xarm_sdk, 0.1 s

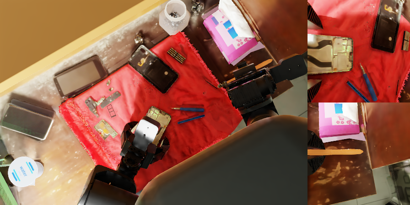R 207 -322 82, 23 -41 -88, -96 8 -28, 10. L 216 -2 27, 28 -48 -83, -86 -50 0, 86. Camera 157 24 919, 14 -9 -99, -53 -85 0
right.set_servo_cartesian([207.5, -322.1, 81.8, -162.3, -22.3, -101.4])
right.set_gripper_position(91)
left.set_servo_cartesian([215.7, -2.4, 27.2, -179.9, -33.8, -59.8])
left.set_gripper_position(775)

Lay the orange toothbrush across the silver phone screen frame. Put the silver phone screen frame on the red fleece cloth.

right.set_servo_cartesian([206.2, -287.8, 87.6, -161.9, -21.2, -89.1])
right.set_gripper_position(0)
left.set_servo_cartesian([212.8, 5.2, 50.8, -179.9, -33.8, -59.4])
left.set_gripper_position(777)
